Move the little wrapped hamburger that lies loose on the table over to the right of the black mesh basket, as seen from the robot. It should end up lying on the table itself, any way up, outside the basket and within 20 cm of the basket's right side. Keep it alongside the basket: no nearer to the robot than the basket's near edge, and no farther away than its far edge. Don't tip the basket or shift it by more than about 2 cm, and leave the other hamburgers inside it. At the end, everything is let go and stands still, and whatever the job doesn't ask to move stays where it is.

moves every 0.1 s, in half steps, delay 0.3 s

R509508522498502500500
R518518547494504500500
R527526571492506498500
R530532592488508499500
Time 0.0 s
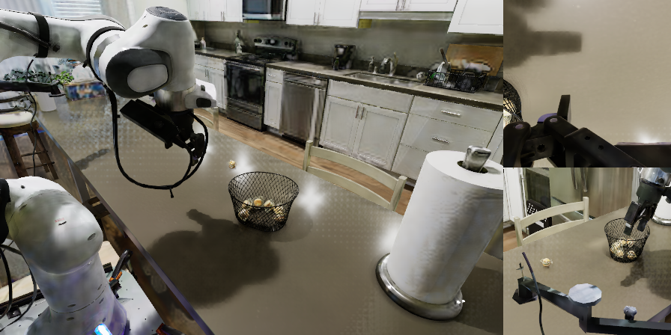C528 R454581412491595529418477553088e379516307

R533530602488508499500
R528518579490506502500
R530518582490508502500
R532516586492508502500
R533520596492510500500
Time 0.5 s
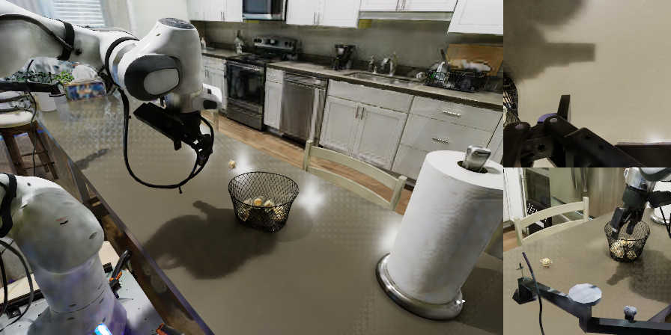C528 R458587423494597524419481556088e385509315

R526514579494508500500
R528518583492508502500
R532520588492508500500
R535522596490510500500
R528518579492508500500
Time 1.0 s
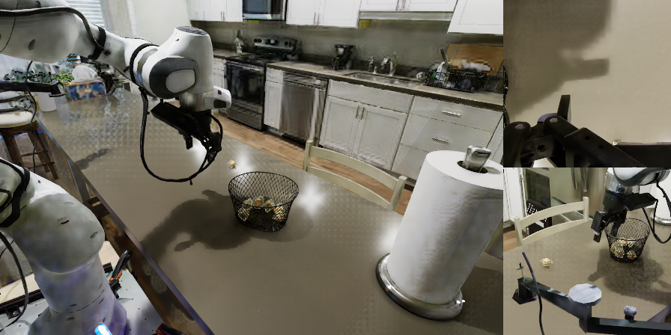C528 R463592435495598519422485560088e394502330

R532520582490508500500
R538522584490508498500
R541524594488508495500
R534518576490506496500
R536522580490506498500
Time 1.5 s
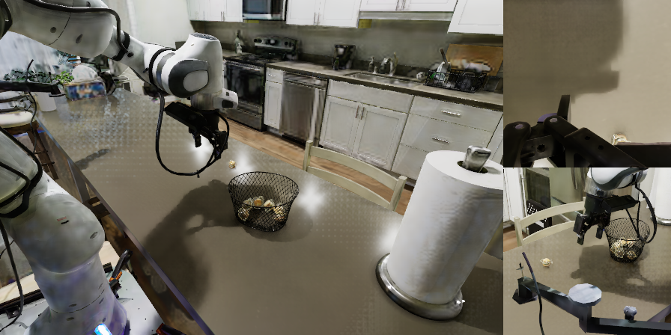C528 R466596448496599514424487564088e403499344

R538522584490508498500
R541524594490510496500
R532520578490508496500
R532522580490508498500
R534522580490508498500
